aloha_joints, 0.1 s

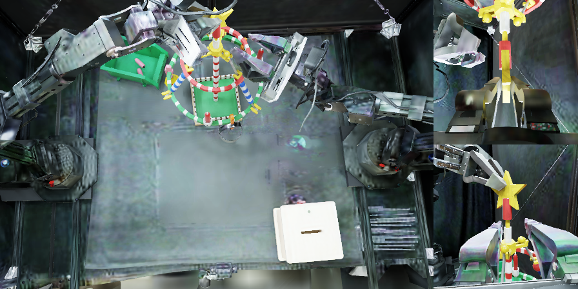R joints -21 -18 42 11 -47 -12, 174 -64 409, 44 83 34, 88 -48 4, 28. L joints 18 -1 -26 14 57 -13, 201 9 471, 45 -75 -49, 86 51 1, 9. Camera -165 19 1052, 21 -1 -98, -4 -100 0
[0.311, -0.023, -0.451, 0.238, 0.991, -0.234, 0.16, -0.368, -0.323, 0.741, 0.191, -0.826, -0.203, 0.46]

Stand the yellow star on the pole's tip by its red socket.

[0.310, -0.030, -0.431, 0.245, 0.980, -0.247, 0.00, -0.368, -0.323, 0.741, 0.191, -0.826, -0.203, 0.48]
